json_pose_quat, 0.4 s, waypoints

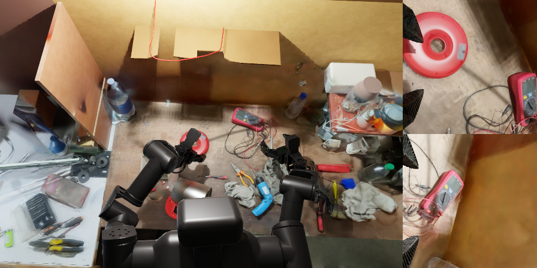R 486 -333 182, 79 22 -57, 26 -96 -1, 95. L 458 14 99, 38 -33 -86, -62 -78 3, 71. Camera 39 19 1462, 34 -2 -94, -4 -100 1
{"right": {"position": [0.486, -0.333, 0.182], "rotation": [0.066, -0.879, -0.115, -0.459], "gripper": 0.095}, "left": {"position": [0.458, 0.014, 0.099], "rotation": [0.099, 0.913, -0.313, 0.241], "gripper": 0.071}}

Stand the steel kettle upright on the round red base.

{"left": {"position": [0.373, 0.045, 0.155], "rotation": [0.184, 0.819, -0.413, 0.353]}}
